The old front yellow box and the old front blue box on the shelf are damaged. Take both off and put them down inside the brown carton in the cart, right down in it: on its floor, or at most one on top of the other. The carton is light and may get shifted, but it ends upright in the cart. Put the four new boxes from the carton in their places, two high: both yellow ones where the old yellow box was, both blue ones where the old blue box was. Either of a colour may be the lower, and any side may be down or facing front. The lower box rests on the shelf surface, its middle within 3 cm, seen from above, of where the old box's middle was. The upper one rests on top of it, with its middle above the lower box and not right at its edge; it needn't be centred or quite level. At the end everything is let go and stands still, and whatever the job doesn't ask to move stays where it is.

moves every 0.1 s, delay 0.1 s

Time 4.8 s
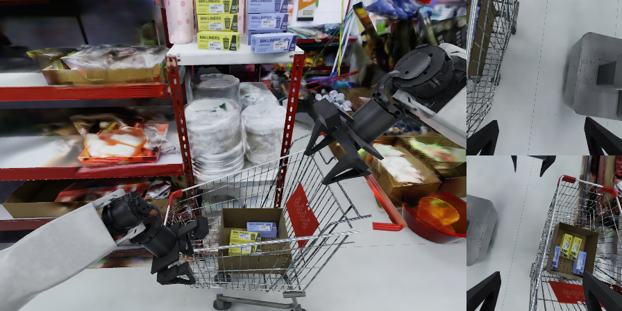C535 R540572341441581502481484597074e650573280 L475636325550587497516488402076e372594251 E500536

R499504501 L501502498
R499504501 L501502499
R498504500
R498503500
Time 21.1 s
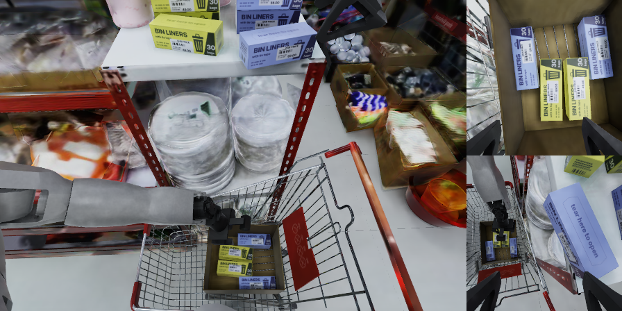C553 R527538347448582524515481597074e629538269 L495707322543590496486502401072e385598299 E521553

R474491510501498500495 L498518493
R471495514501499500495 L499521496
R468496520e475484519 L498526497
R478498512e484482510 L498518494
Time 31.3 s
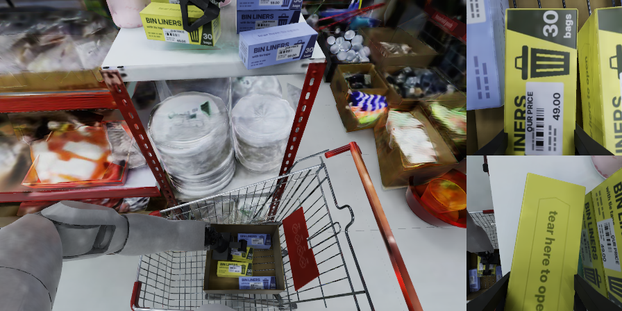C553 R475547370450584522511481598052e588513291 L493754319542591498487504401044e405623292 E521553

R511479479505501500490e521478483 L500494500
R515483474506501500490e527478480 L500490500
R518483468506500500490 L501480501
R518484470507500500490 L500472503
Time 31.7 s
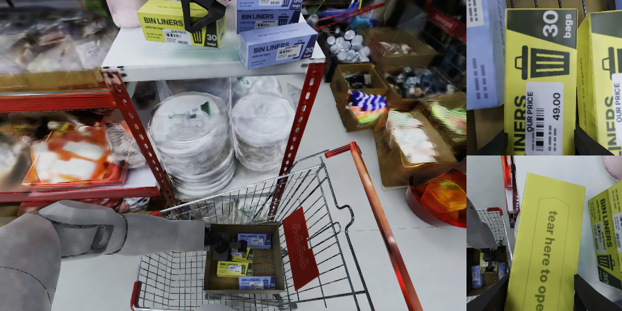C553 R479543360450583526511477597051e595508285 L493753318542591497487503401044e404622292 E521553

R518489476506501500490 L500464503
R515492480505501500490e521482479 L501458505
R513491482505500501490e518478478 L503455505
R509486489505500500490 L503469505
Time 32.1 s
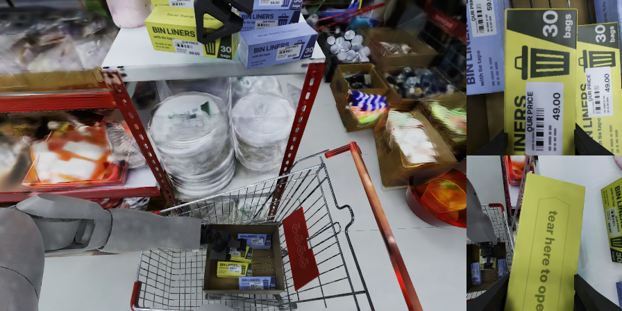C553 R485543350451582530511472595051e605506279 L492741317540591497486503401044e397616293 E521553

R510485491506501500490 L503470507
R514490492508501500490 L503465508500500499490
R516493486508500500490e519487478 L505456509499500497490
R514491492506501501490e513484481 L505468513
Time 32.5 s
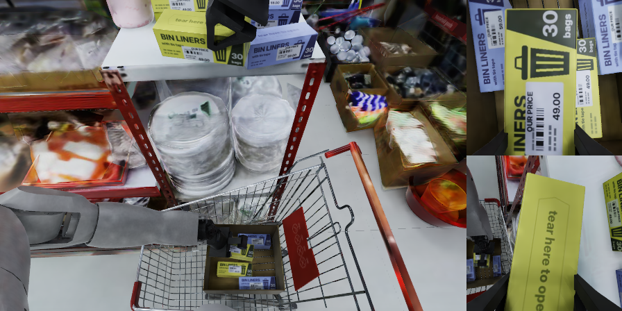C553 R489542344452580535510466593051e611503274 L493730316541591495486501401044e392611294 E521553

R513486497507502500490 L503470514
R514487497508501500490 L504466510500500498490
R516492493508500500490 L506457509499500497490
R512492496506501500490 L505469513
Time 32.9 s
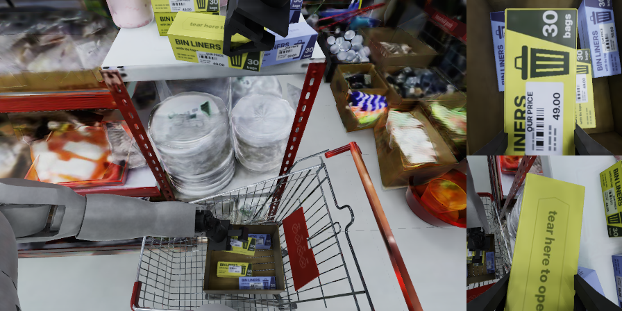C553 R495542341453578541511459591051e616500268 L494719319543590495486501401044e388605295 E521553

R514491500507502500490 L503469514501500498490
R515492501508501500490 L503465509499501497490
R517494497508501499490e515496483 L504457508499501497490
R512492500506501500490e510494487 L503468513
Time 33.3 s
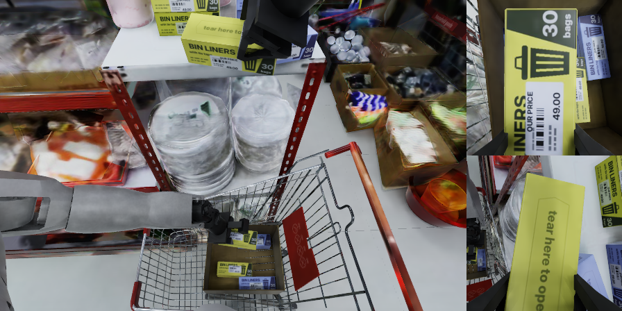C553 R500542339454575547512453587051e622501263 L494708321545589493485500401044e384600296 E521553

R513490503507501500490 L503468512
R514490503509501500490 L502464507500500498490
R516493501509501499490 L503457505499501497490
R512492502507501500490 L502468511
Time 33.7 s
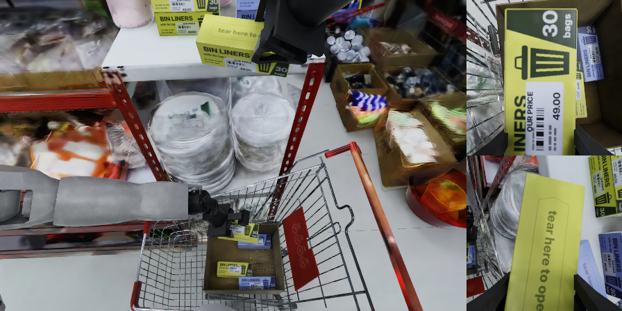C553 R506543339455572553512446583051e626501259 L495696323547588493485500401044e381594297 E521553

R512491503507501500490 L501468512501500498490
R514492503508501500490 L501464507
R516493501509501500490e515511489 L502457505499501498490
R512491502507501500490e511510493 L502467510
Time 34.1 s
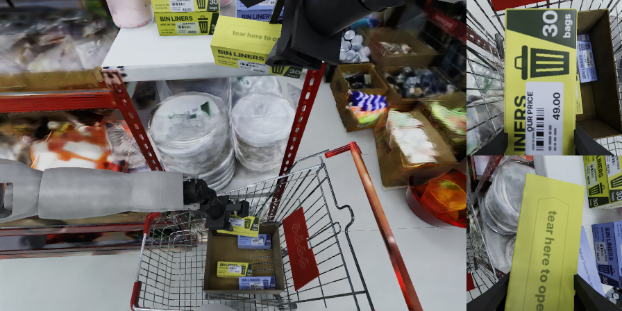C553 R511543339457568559512440579051e630503255 L495685324548587491484499401044e377589297 E521553

R512493503506502500490 L500468510501500498490
R515495503507502499490 L499465507500501498490
R517494502509501499490 L501457505500502497490
R511493501506501500490e510509493 L501467510
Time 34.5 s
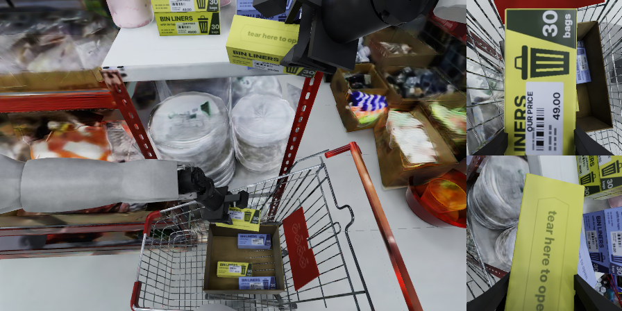C553 R516544339459565564512434574051e634506252 L494673326550586490483498401044e374584297 E521553

R514491503507502500490e511512492 L501467509
R514491503508501500490 L500465506500501499490
R517497501508501500490 L501457505499501497490
R513494502506501500490 L501467510
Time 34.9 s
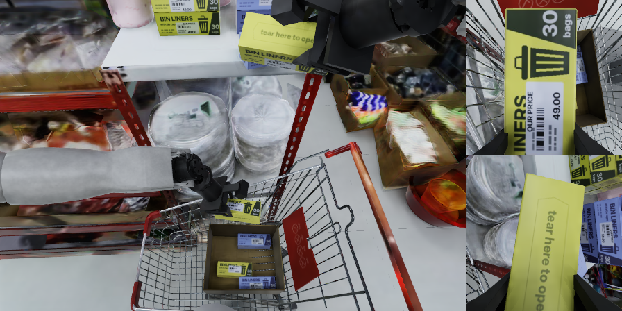C553 R521543339460560570512428568051e638510248 L494662327551585489482498402044e372579297 E521553

R513492503506501500490 L499468509
R514492503508501499490e510514491 L499465505500501499490
R517493502509501499490e513518489 L500457503
R512494501506501501490 L500467509502501498490
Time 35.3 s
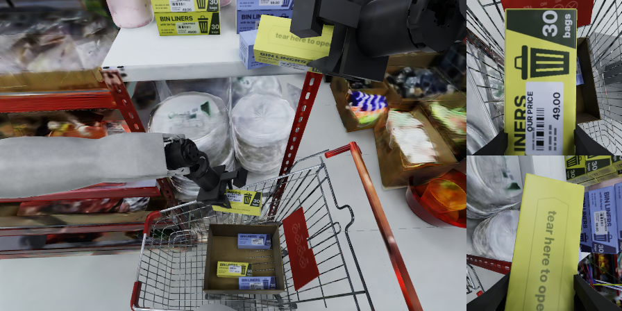C553 R526543339462555575511422562051e642513245 L494650329552584488481498402044e369574296 E521553

R514497502505502500490 L499468509
R515494503508502499490 L497465506
R517492502509501499490e511514487 L498458505501501498490
R511491501507500500490e508514492 L499467509502500498490
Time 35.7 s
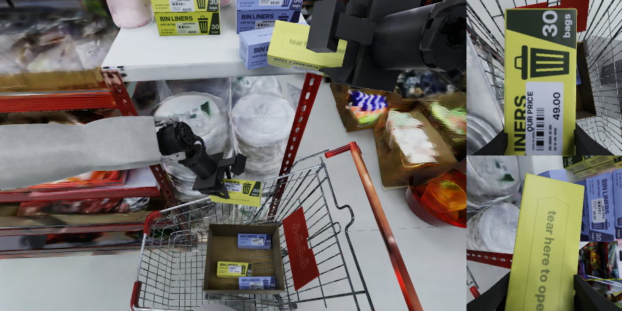C553 R532545339464551578511419557051e645519241 L493639331553584488480498402044e368570295 E521553

R514493503506502500490 L497469507
R515497502507502499490 L495465505501500499490e494482497
R517494502509502499490 L495457506
R511493501506501500490e507514492 L496464509503500498490
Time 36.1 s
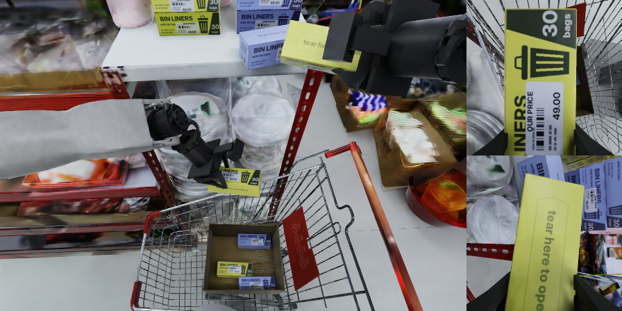C553 R537546339466546582510415551051e648523237 L491628332553584488480498402044e366565294 E521553

R513491503507501500490e507517492 L496465509
R515494503508501499490 L495465506
R518500502507502499490 L494460505
R513495501506502500490 L496467508
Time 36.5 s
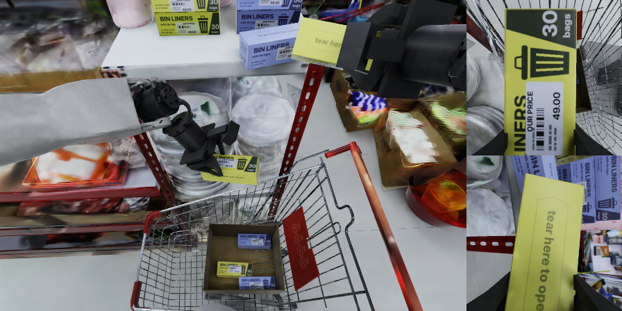C553 R542546339467540586509411545051e651529233 L489616334554583488480499402044e364560292 E521553

R512491502507502500490e505514492 L494469507
R513492503508501499490e506517491 L492466504501500499490
R516496503508502499490 L492459506
R514501502504502499490 L495467508503499499490
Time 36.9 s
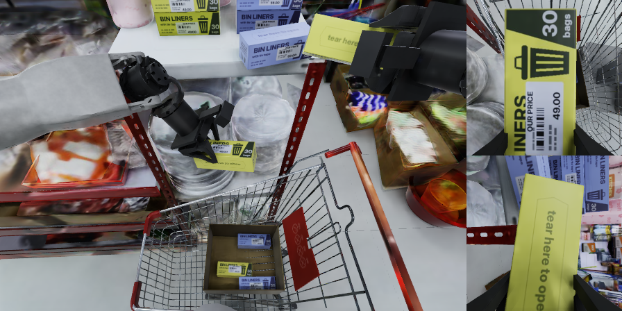C553 R546545339469533589509407537051e653533230 L486605336555583489480500402044e362557291 E521553

R513495502506502499490 L494470507
R513491502509502498490e504513490 L491467506502500500490
R515493502510502498490e505517489 L489459508
R512499502505502500490 L492468509503499500490
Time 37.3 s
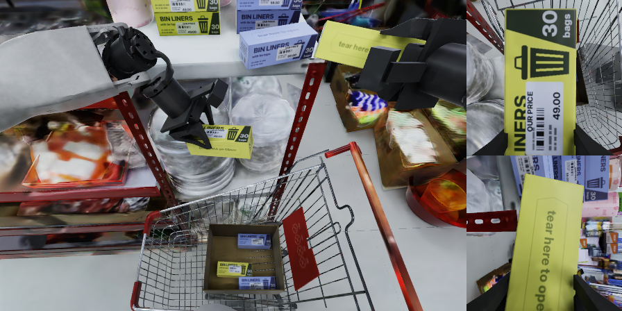C553 R551545340472526592507405529050e655538226 L484594337555583489479501402044e361554289 E521553

R513502502504502500490 L492471508503498500490
R513496502507502499490 L490467506
R515492502510502498490 L488459507
R512495502506502499490e502512492 L492468509503499499490
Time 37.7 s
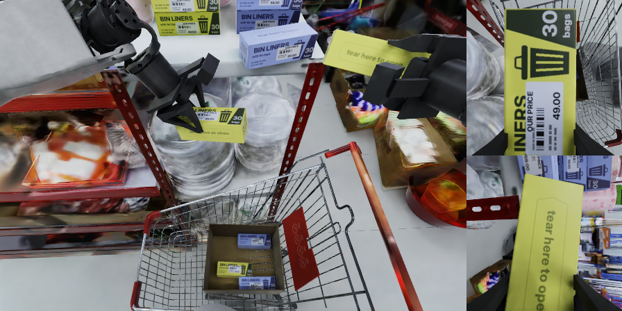C553 R556549340475522594506403524050e656543223 L480583339554583491480502402044e360552288 E521553

R512495502506502499490e502514492 L492471509503498500490
R514499503507502499490 L490468506
R516501503507503498490 L489459507502499500490
R512496502505502499490 L493468509504499499490
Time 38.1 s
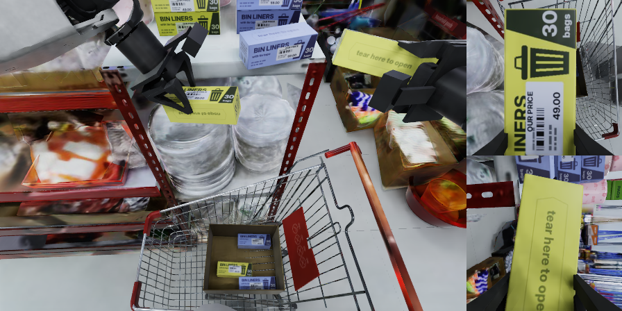C553 R560551340477516596505402518050e657547219 L476572342554584493481503402043e360550287 E521553

R512493503506502499490 L492471507503499499490
R514492503508503498490e501511492 L490467506
R515495503508503497490e501513491 L489462508502499500490
R513501502505502499490 L493467508504499499490
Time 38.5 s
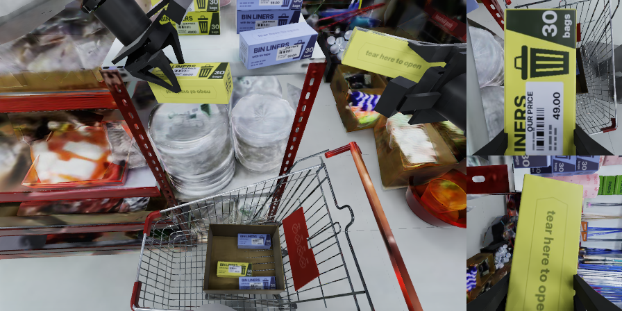C553 R564550341480509598502401510050e657550216 L472561344554584494482505402043e360549288 E521553

R511501503504502499490 L495475504
R510494503506502499490 L495478503
R509490503506502499490 L495477505502499500490
R509493503504502499490 L496478504
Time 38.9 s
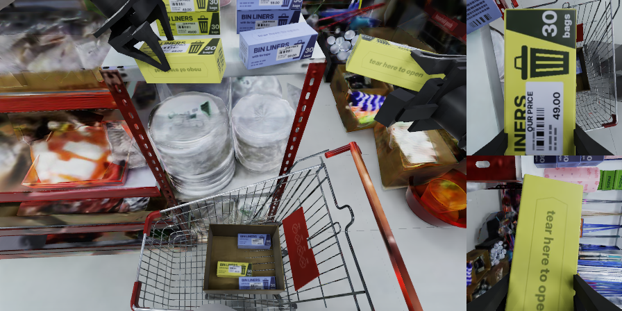C553 R567553341482506598502400507050e657553214 L470553346554584496482507402043e360548289 E521553

R508493503504502499490 L497482501
R507493502504501499490e500506497 L498486502
R506493502504501499490e500506497 L498486502
R507495502503501499490 L498486502
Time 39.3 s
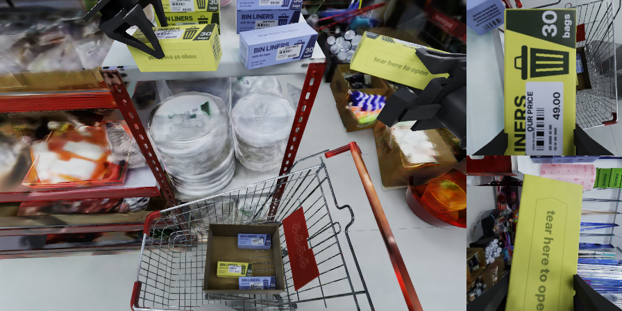C553 R569552341483504599500400504050e658554213 L468549347553585497483507402043e361547290 E521553

R506496502503501499490 L498486502
R506491502504501499490 L498486502
R505490502504501500490 L499489501
R504491502503501500490 L500492500
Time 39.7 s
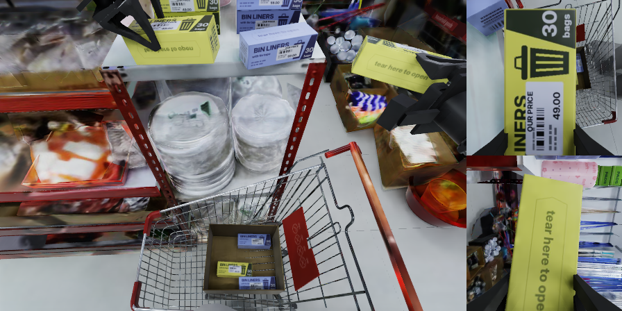C553 R570554341484503599500400503050e658556212 L467546348553585497483508402043e361547290 E521553

R503490502 L500494500
R503490502 L500494500
R503491502 L500495500
R502492502 L500496500
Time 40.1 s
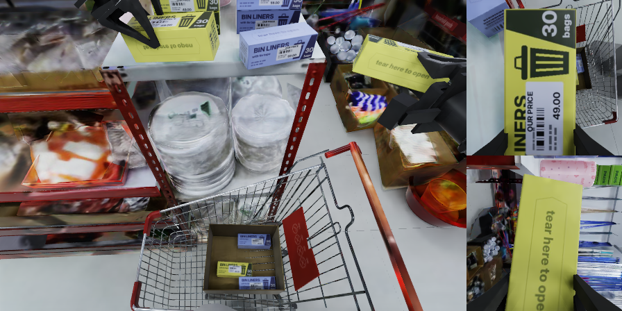C553 R571554341485502599500400502050e658556212 L467545348554584498483508402043e361547291 E521553

R502494501 L500498500
R501496500
R500498500
R500498500
R500498500
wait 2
L499501515502498502490
L499504530502497504490
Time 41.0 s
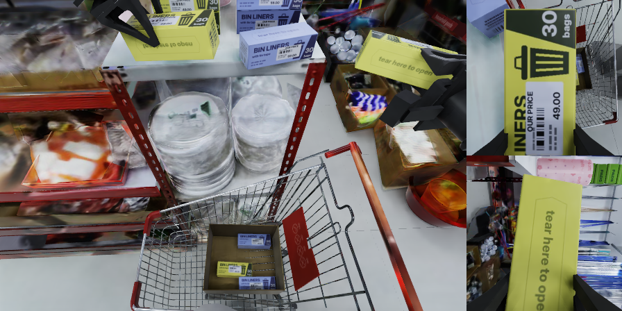C553 R571553342485501599500400501050e658556212 L467545348553585498483509402043e362547291 E521553

L500503524501498503490
L503504522500499503490
L501506527501499504490
L501503524502499503490
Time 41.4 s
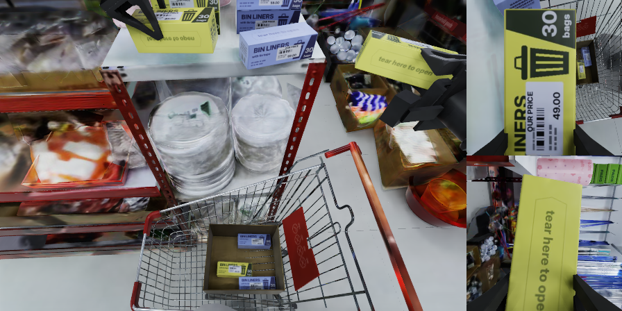C553 R571553342485501599500400501050e658556212 L466546358549587502486510401043e365548297 E521553

L502504521501499502490
L501505520501499503490e508493510
L500504523501499503490e507492509
L500505519502499502490
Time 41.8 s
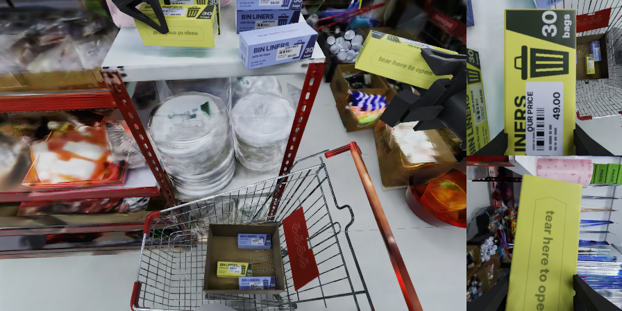C553 R571553342485501599500400501050e658556212 L466549367545589504488511401043e369548301 E521553

L500503515
L500506510501500501490
L500507506
L500508503
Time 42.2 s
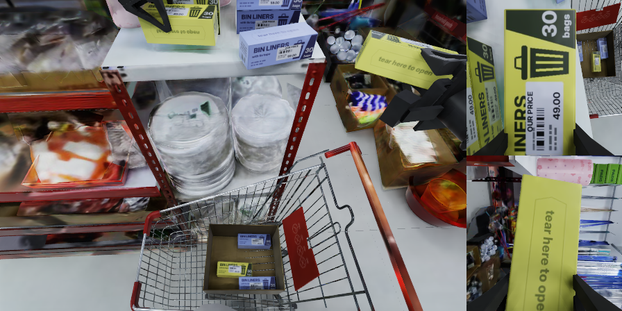C553 R571553342485501599500400501050e658556212 L466550372544590507489513401043e370547303 E521553

L501510500e497494497
L500511500e496494495
L499508500
L499496500
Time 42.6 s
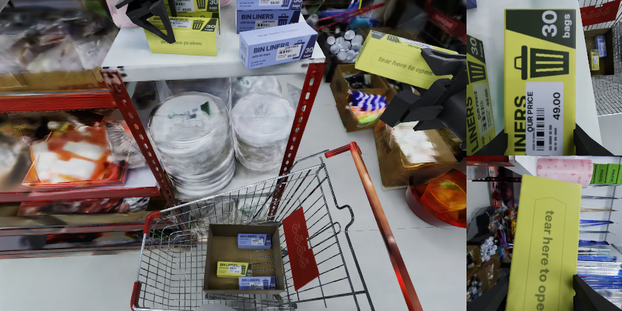C553 R571553342485501599500400501050e658556212 L466556373543590505489511401043e370547303 E521553

L500501499
L500505499
L500504499500500500521
L499504499500500501521
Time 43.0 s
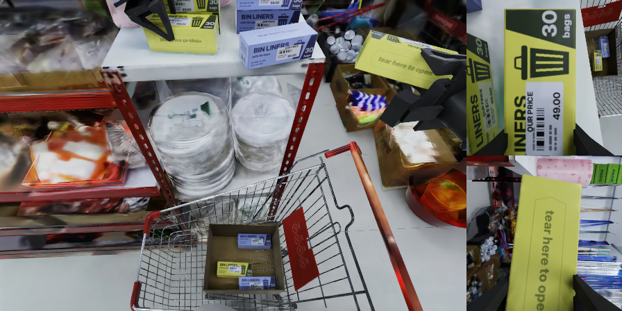C553 R571553342485501599500400501050e658556212 L466555374543590507489513401045e370547302 E521553

L500503499500500501516
L500502499
L500503499
L500503499
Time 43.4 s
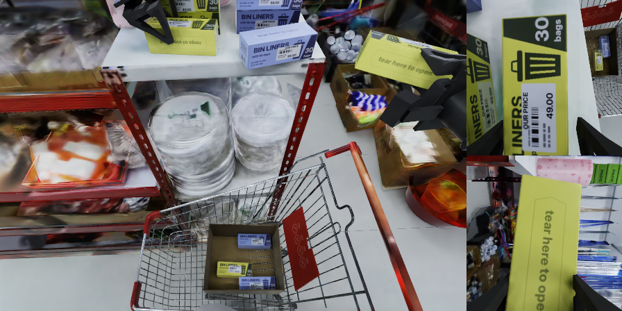C553 R571553342485501599500400501049e658556212 L466555373543590507489513401062e370546302 E521553

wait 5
L500482500
L500465500
L502459486499501497500
L503460472500502495500
L500479461498503495506
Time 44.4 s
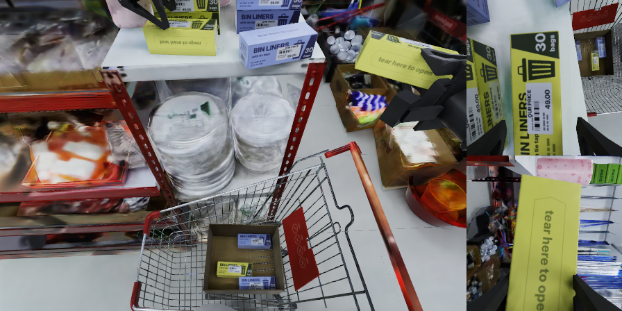C553 R571553342485501599500400501049e658556212 L467546370544590505488512401062e370545303 E521553

L499493462498502496506
L499499463498501496500
L499499478e489496484
L500504477498501498500
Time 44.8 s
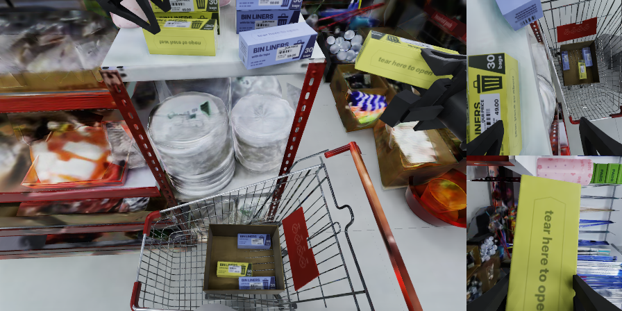C553 R571553342485501599500400501049e658556212 L467543355549587501485510402067e365545296 E521553

L503506473498501497500
L504506463498503496500
L505519474498501497505
L507529482498501498505
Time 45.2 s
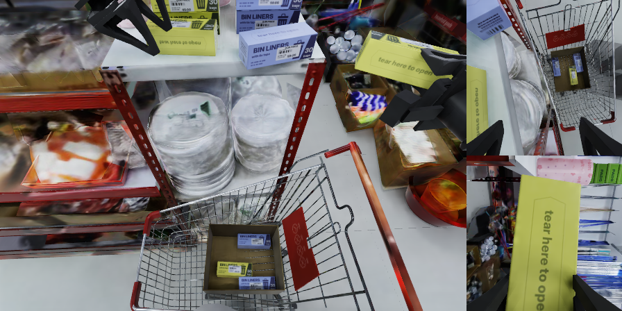C553 R571553342485501599500400501049e658556212 L469546344553585499484508402068e361545289 E521553

L509534485497501499500
L511535489497501500500
L511534493
L511535495498501499500
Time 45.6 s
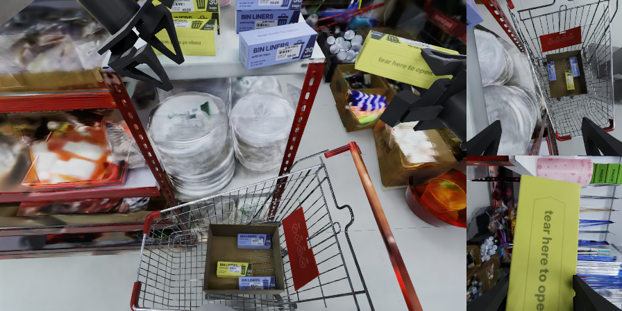C553 R571553342485501599500400501049e658556212 L473559340554584497484507402071e358547285 E521553

L507522495
L507522496
L510526497500501500500
L512534495498502500500
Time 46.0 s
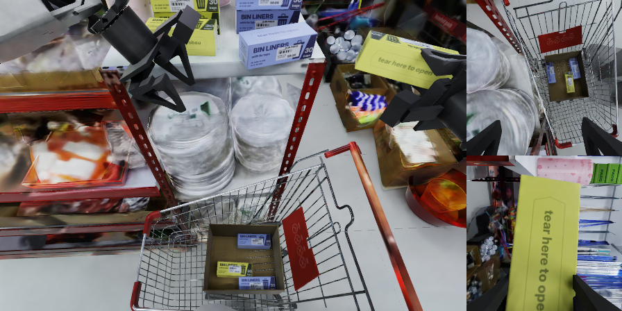C553 R571553342485501599500400501049e658556212 L476569339555583496483506402071e358549285 E521553

L507524495497501500500
L509521496
L511526497499501499500
L513534495
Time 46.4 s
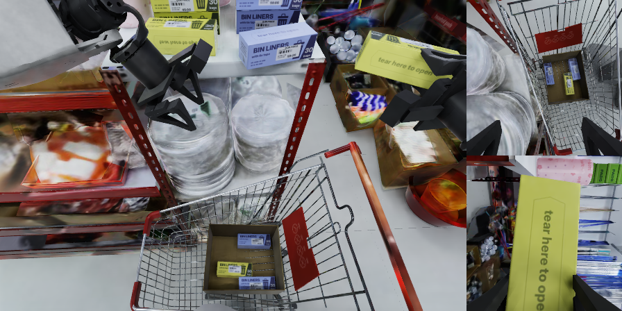C553 R571553342485501599500400501049e658556212 L479580338555583495483505402071e358550285 E521553

L509525494497502500500
L509522494
L511526496
L512533495499501499500
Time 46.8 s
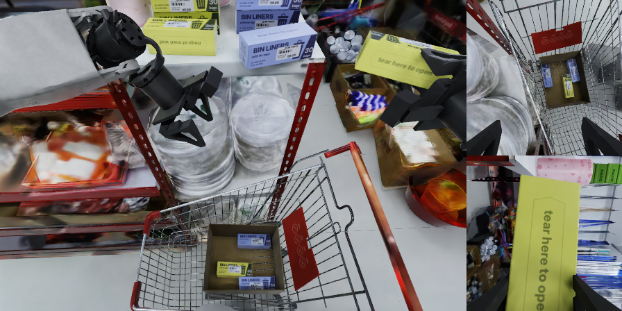C553 R571553342485501599500400501049e658556212 L483591338555583493482504402071e360552287 E521553

L508525492497501500500
L508522494
L510526496499500500500
L511534494
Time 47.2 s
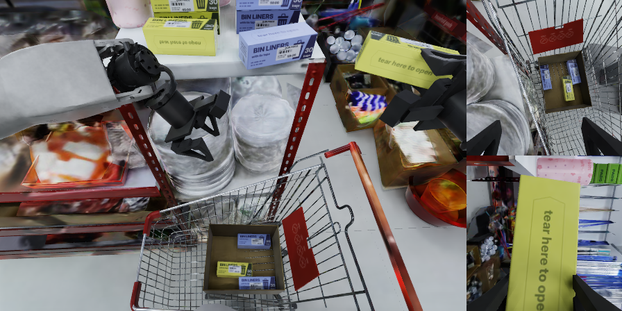C553 R571553342485501599500400501049e658556212 L486601336555583492482503402071e361554289 E521553

L507526493497501501500
L506523494
L508527497499500500500
L508533496
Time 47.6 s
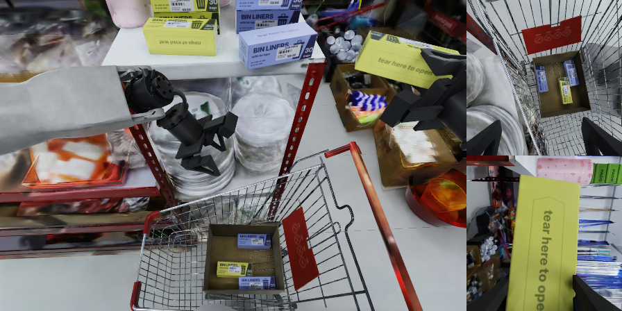C553 R571553342485501599500400501049e658556212 L489612334555583490481501402071e363556292 E521553

L505526493497501501500
L505523494
L506527496499499501500
L507535494
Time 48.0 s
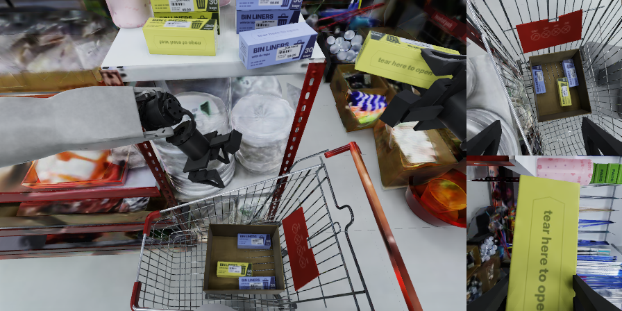C553 R571553342485501599500400501049e658556212 L491623332555583489481500402071e364559294 E521553

L504526491497500501500
L504524493498500501500
L505527495499499501500
L505535493498499502500
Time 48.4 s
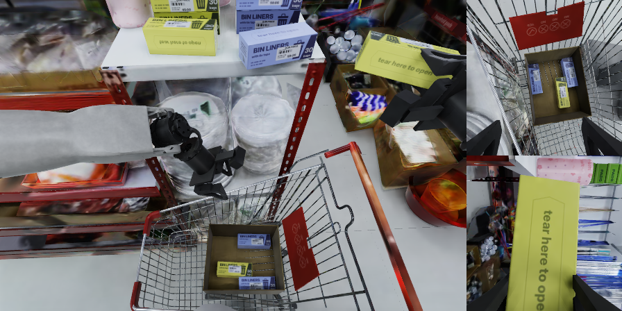C553 R571553342485501599500400501049e658556212 L493634330553584489482498402071e367562296 E521553

L503526490497500502500
L503524492498500501500
L504528494499499501500e506517502
L503536493499499502500e508521503
